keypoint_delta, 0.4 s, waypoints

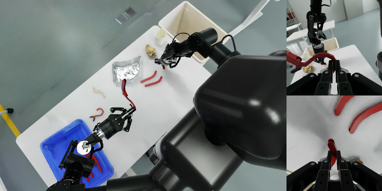R 129 1062 504, -6 97 25, -100 -6 -1, 13. L -48 790 150, 74 22 63, 57 29 -77, 8. Camera 1121, 0 96 26, 100 0 0

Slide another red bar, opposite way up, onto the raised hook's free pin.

R468415450387487462419472461 L500500500496498506504502494
